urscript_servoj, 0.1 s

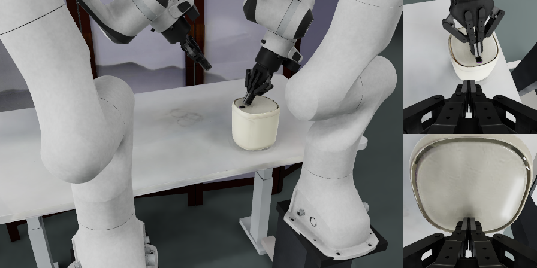R joints 10 -10 -19 -155 34 134 7, 376 -223 154, -3 46 -89, -100 -7 0, 1. L joints 66 22 -97 -135 -23 142 44, 420 -100 263, -13 -60 -79, -98 21 0, 1. Camera -666 281 705, 82 -28 -51, -32 -95 0
servoj([0.1808, -0.1786, -0.3238, -2.7018, 0.5971, 2.3329, 0.1167]) # right
rq_move(251) # right
servoj([1.1435, 0.3858, -1.6938, -2.3551, -0.4019, 2.4794, 0.7751]) # left
rq_move(251) # left

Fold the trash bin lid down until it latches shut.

servoj([0.1857, -0.1578, -0.3240, -2.7014, 0.6130, 2.3462, 0.1001]) # right
rq_move(255) # right
rq_move(255) # left
